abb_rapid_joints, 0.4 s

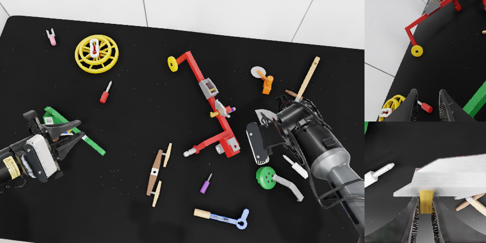R joints 22 102 -75 -23 59 -77, 374 -223 85, 26 -22 -94, 92 36 17, 12. L joints 21 81 -30 88 -60 2, 321 233 136, 66 -65 -37, -66 -28 -69, 20. Camera 103 -8 800, 36 3 -93, 9 -100 0
T_ROB_R: MoveAbsJ [21.9,102.3,-74.9,-22.9,58.5,-76.7], vmax, fine, tool0;
T_ROB_R: g_MoveTo 11.5;
T_ROB_L: MoveAbsJ [21.5,80.5,-30.5,88.0,-59.5,1.8], vmax, fine, tool0;
T_ROB_L: g_MoveTo 20.2;

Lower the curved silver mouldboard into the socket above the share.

T_ROB_R: MoveAbsJ [24.9,95.4,-73.3,-14.9,57.8,-77.6], vmax, fine, tool0;
T_ROB_R: g_MoveTo 0.0;
T_ROB_L: MoveAbsJ [12.1,82.8,-32.4,83.6,-60.1,20.5], vmax, fine, tool0;
T_ROB_L: g_MoveTo 19.4;
